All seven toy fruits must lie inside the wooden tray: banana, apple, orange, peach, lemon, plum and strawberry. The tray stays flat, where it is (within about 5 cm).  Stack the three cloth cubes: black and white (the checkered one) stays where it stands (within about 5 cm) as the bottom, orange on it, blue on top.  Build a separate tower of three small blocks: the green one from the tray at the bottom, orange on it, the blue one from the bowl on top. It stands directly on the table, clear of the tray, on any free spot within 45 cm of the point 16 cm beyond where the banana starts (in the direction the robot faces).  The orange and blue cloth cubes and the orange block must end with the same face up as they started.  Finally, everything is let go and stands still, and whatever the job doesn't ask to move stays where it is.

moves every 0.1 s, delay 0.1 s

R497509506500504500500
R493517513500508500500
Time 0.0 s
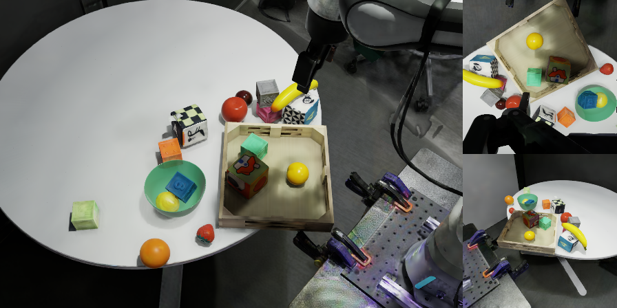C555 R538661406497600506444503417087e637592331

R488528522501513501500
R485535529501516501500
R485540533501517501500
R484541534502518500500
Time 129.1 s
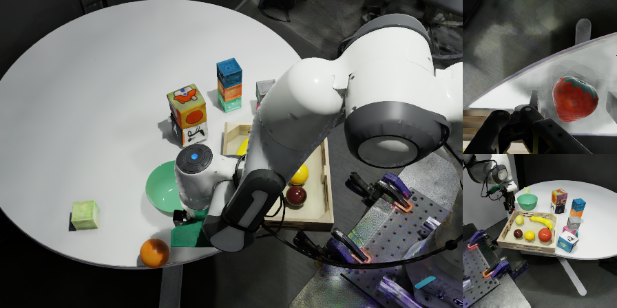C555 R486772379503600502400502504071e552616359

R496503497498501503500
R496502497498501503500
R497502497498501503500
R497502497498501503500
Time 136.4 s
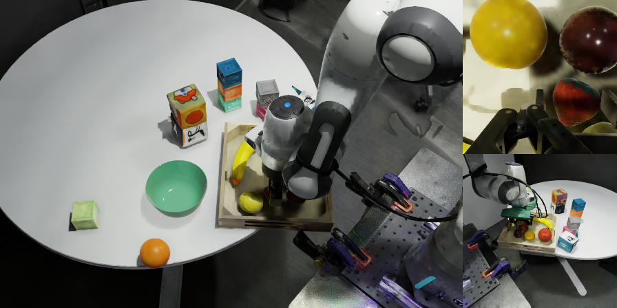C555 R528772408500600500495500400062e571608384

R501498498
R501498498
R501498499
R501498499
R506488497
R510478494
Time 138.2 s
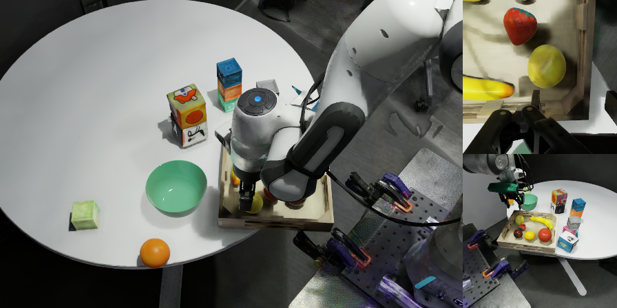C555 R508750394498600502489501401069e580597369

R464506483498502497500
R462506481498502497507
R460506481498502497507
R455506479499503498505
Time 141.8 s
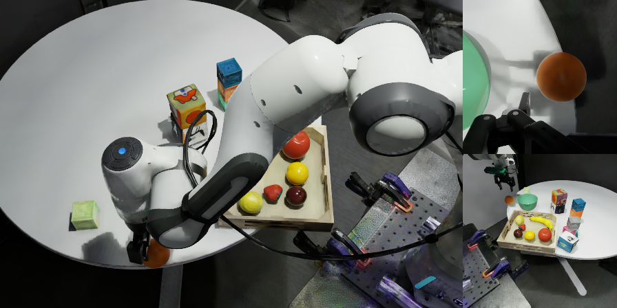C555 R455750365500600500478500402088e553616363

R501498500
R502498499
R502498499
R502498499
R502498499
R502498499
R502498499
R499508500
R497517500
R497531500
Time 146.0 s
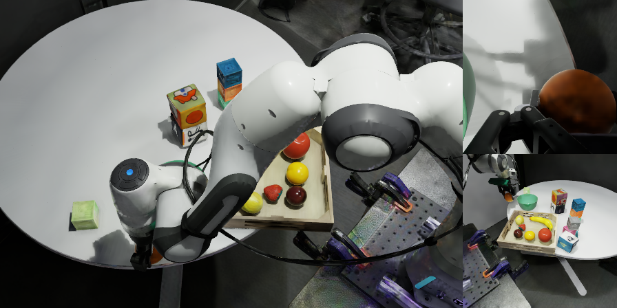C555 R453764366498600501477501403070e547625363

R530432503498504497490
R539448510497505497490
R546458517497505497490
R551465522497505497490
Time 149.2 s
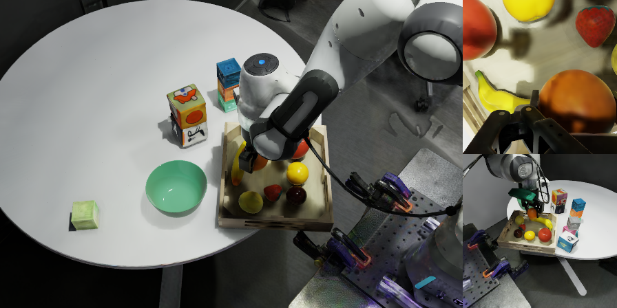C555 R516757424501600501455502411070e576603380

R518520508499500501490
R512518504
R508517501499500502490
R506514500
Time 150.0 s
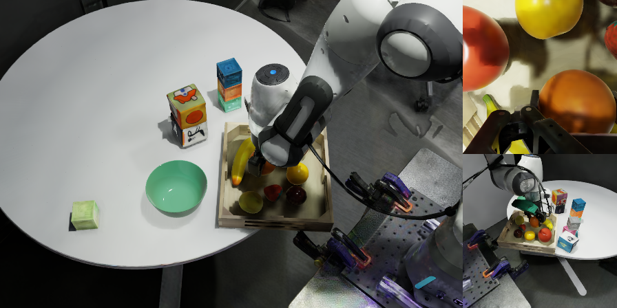C555 R522767427501600501452501412070e572608386

R503506501
R503504501
R503502501
R503501501
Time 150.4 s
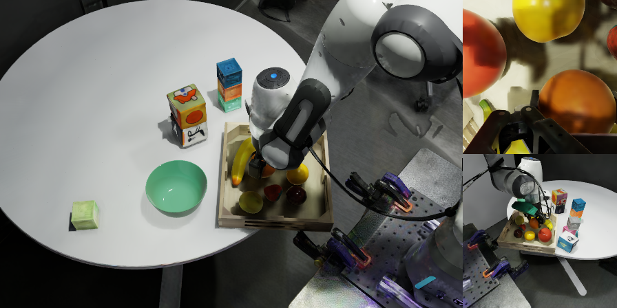C555 R522769426500600501452501412070e571609387

R502500501
R503500501
R503500501
R503500501
R503500500
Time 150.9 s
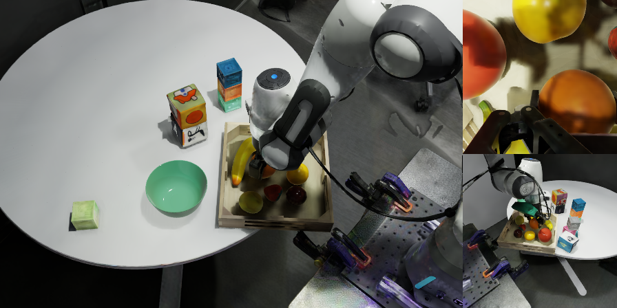C555 R522770427500600501453501412070e571610387

R502500499499499500517
R501499497499499500517
R500499496499500500517
R500499496499500500511
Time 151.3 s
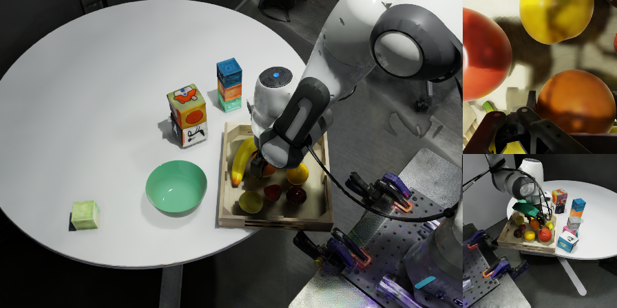C555 R523770427500600501453500411081e571610388

R501499497
R502499498
R502499498
R502499498
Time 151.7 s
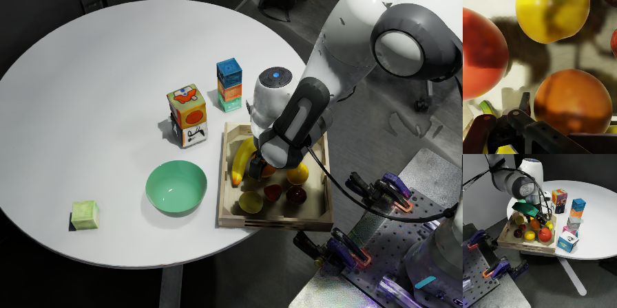C555 R523770427499600500453500411087e571610388

R502499499
R501499499
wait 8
R504487497
R508475494
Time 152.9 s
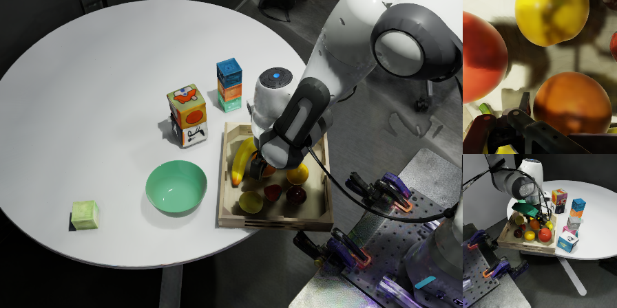C555 R523770426500600500453500411087e572609387

R512456501500501500500
R515441509500503500500
R520444522501503501500
R523452531501503501500
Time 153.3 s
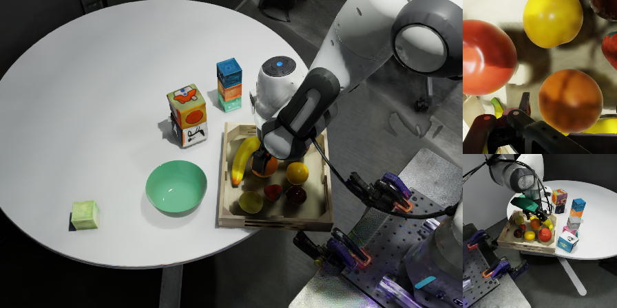C555 R525760428500600499452500412087e577604384

R526465535
R520480526
R519489528500501500500
R518494532500502500500
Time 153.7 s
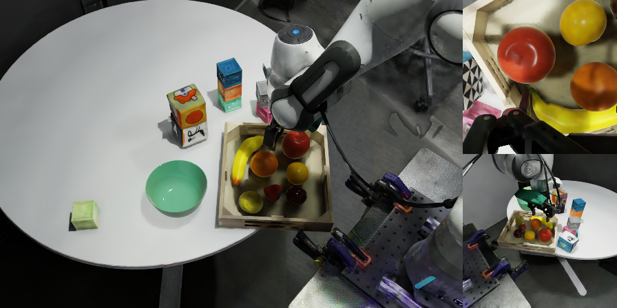C555 R532749437500600500450500413087e586598381

R519495540
R514496537
R515496540
R515498542500501500500
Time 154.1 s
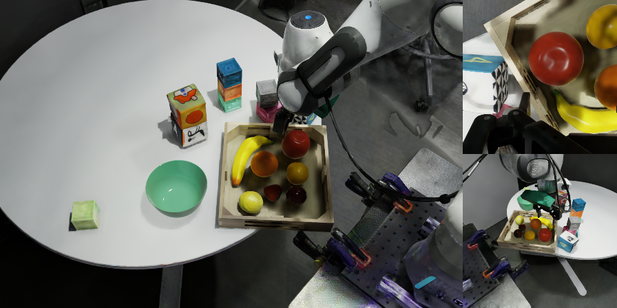C555 R538747445500600500448500414087e589598382

R517499547500502500500
R513502541
R513504542
R511506539
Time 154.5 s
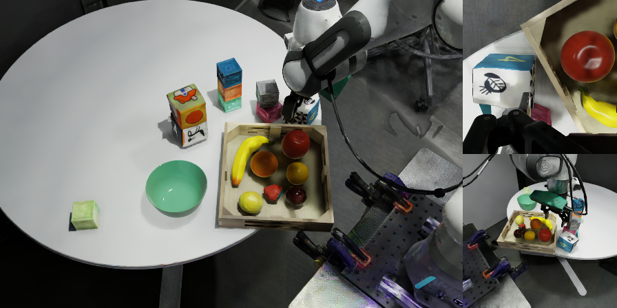C555 R544744455499600500447500415087e591598384

R510506538500501499500
R509506536
R507507533
R503507525
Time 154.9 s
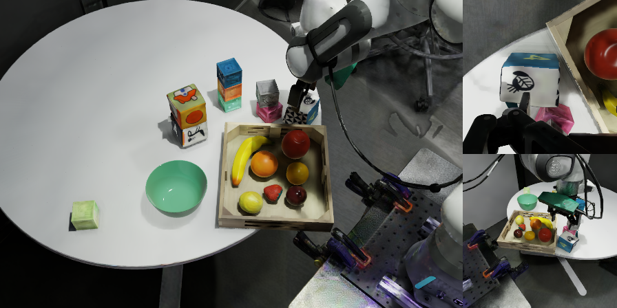C555 R548743463499600500446500416087e592599387

R502508522
R502508520
R502507520500501500500
R503507520
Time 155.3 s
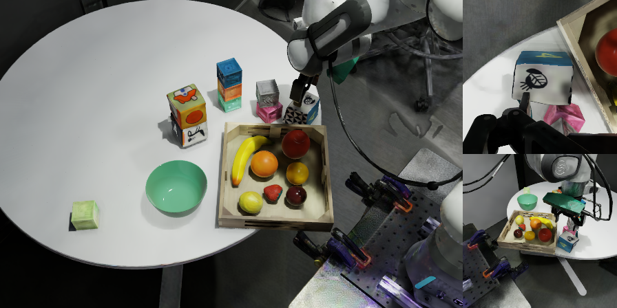C555 R550743467499600500446500416087e592600389

R503507520
R503507520
R503508519
R501508516
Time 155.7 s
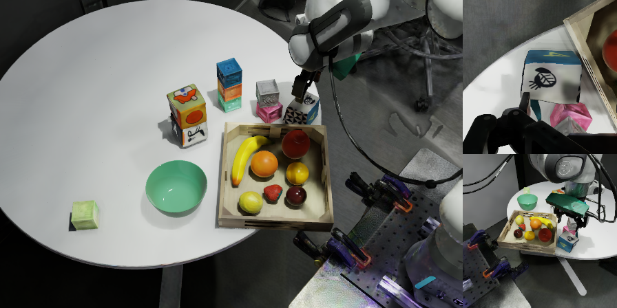C555 R551743470499600500445499417087e592601390

R500508514
R499508512
R498508511
R498508511
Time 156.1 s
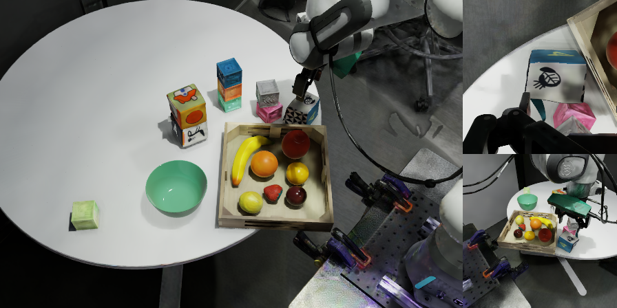C555 R552743471499600500445499417087e592601391

R499508510
R499508509
R499506507
R498503504
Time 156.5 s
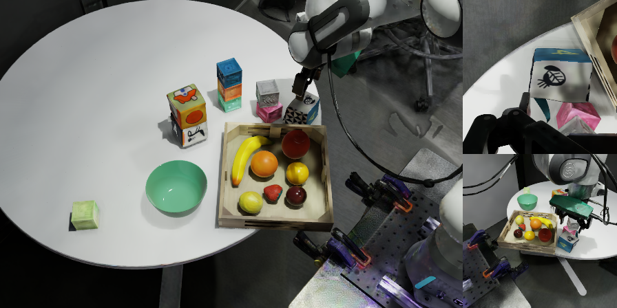C555 R552744473499600500445499417087e591602392

R498500501
R498498499
R499498498
R500498498
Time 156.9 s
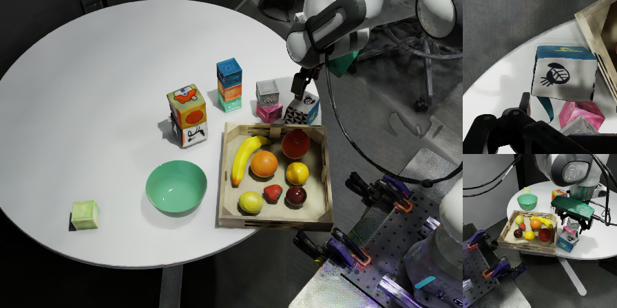C555 R551745474499600500445500416087e591603393

R501498498
R502498498
R502498498
R501498498
R501498498
R501498498
R501507500
R500516502500502500500
R501526501
R502535502
R501539504
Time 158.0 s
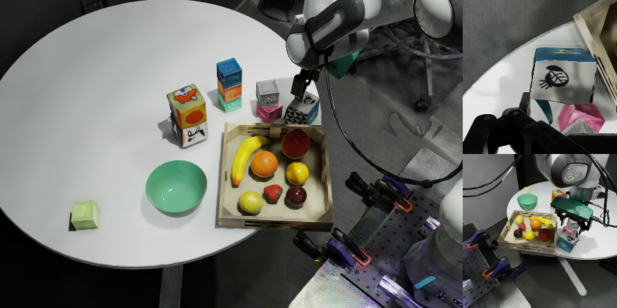C555 R551747473500600499445499417087e590604394

R500540505
R498537506
R497532507
R496527509
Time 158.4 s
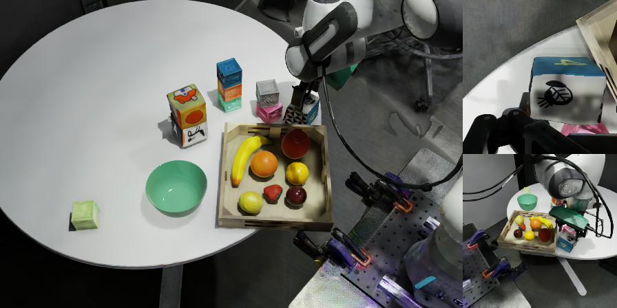C555 R553756472501600498444499417087e588608398

R495520509
R495517509
R495516508
R495517507
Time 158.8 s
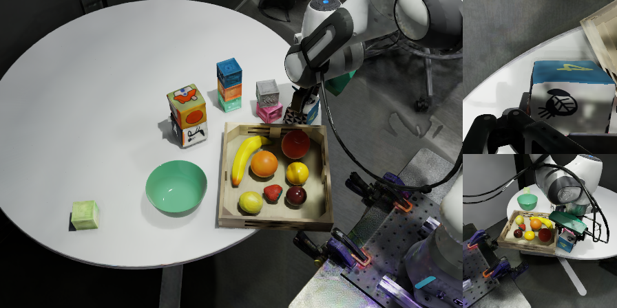C555 R553761472501600498444499417087e586611401

R496518506
R496516506
R495515506
R495512507
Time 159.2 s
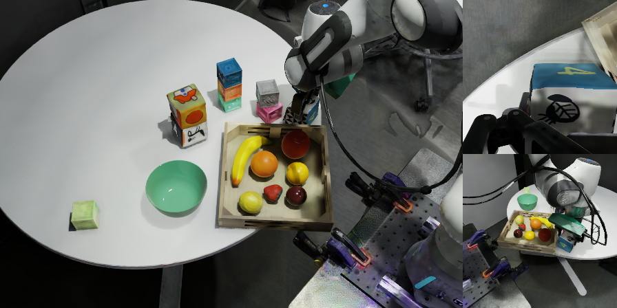C555 R553763472501600498444499417087e586612402

R495511507
R495509507
R495509506
R495509506
R495509506
R495509506502501501460
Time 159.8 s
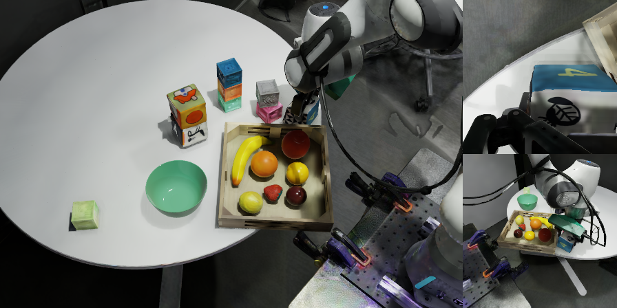C555 R553764472501600498444499417087e586612402

R495509505502501501460
R496508504501501501460
R496508503501501501460
R498508501500501500460
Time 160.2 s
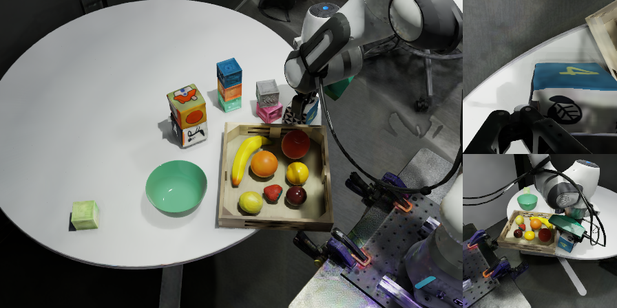C555 R553764473500600500444500417071e585613402

R498507500500501500460
R499506500500501500460
R500506499
R500506499
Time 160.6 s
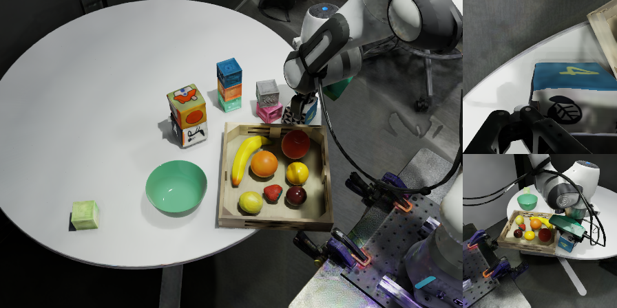C555 R552764473500600501444500417071e585613403

R500506499
R500505499
R500505499
R500505499
R500505499
R500506499
R500506498
R504494495
R507483492
R509461494499504500490
R511440496499507500490
R507420495499510500490
R507429492499508499490
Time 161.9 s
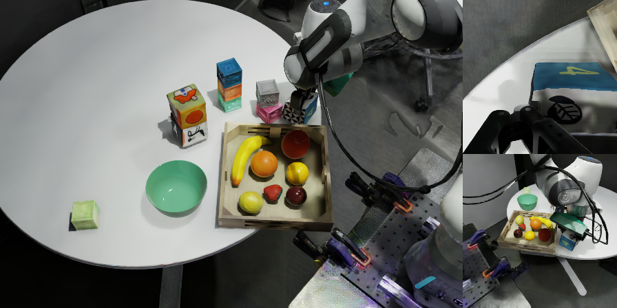C555 R552759475499600501441501419071e586611401

R503424489498509499490
R490429484498510498490
R476429482498511498490
R465440482499510498490
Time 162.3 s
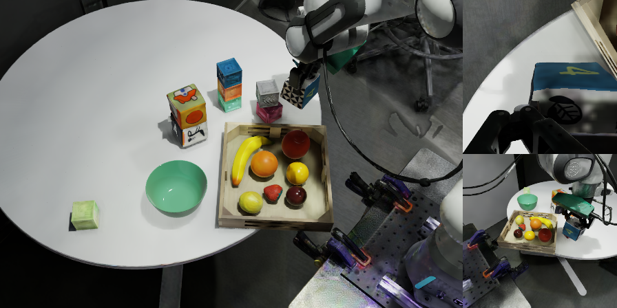C555 R549741476498600501435499424071e590603392

R462452483499509497490
R463464484499509497490
R478476488499507496490
R478480489499506496490
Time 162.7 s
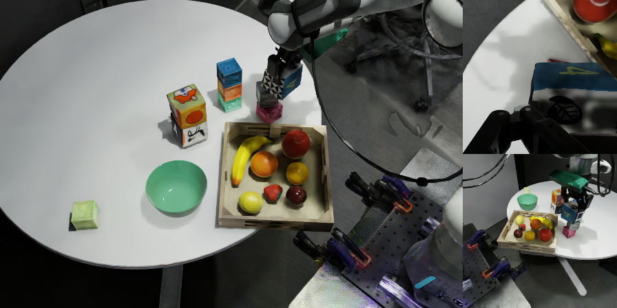C555 R534729473497600501429498430071e589600387

R475482490499506496490
R468482490499507497490
R474485492499505497490
R471486492499505496490
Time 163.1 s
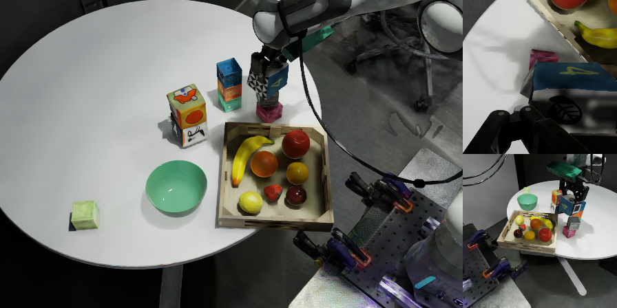C555 R525726470496600501425498434071e587600385

R470486492499506496490
R464484492499507496490
R472486494500505496490
R471486495500505496490
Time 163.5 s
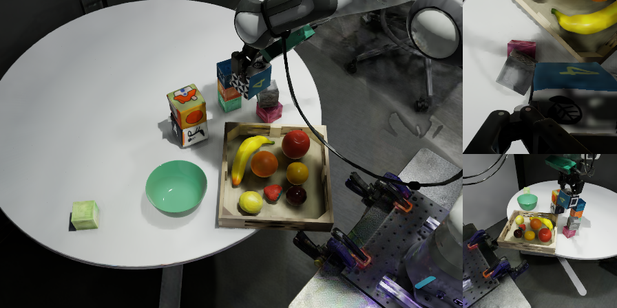C555 R513723468496600500422497437071e583602386

R470485496500506496490
R465484495500507496490
R471485496500505496490
R469485496500505495490
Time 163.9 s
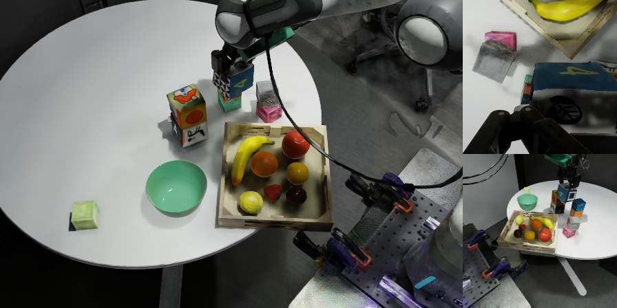C555 R502721466496600500419497441071e579604386

R468485497500505495490
R463484497500506496490
R470486498500505496490
R468488497500505496490
